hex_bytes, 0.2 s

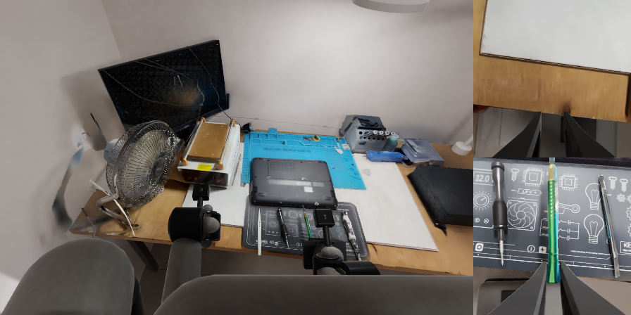R 213 633 278, 1 79 61, 100 -1 -1, 12. L -92 615 320, -1 90 44, 100 1 0, 20. Base. Camera 690, 0 72 70, 100 0 0

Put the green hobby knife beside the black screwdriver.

800800800800800800FFF800800800800800800C6C7F5801800
